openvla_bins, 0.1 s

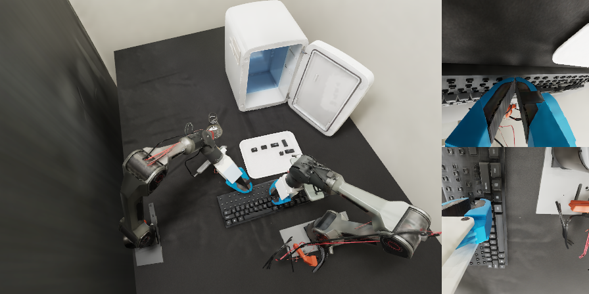R 212 194 930, 0 48 88, 28 84 -46, 19. L 109 170 958, 58 68 45, 72 -68 11, 0. Camera 955, -2 -48 -88

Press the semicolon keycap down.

130 127 129 133 128 128 5 128 128 128 128 128 128 0
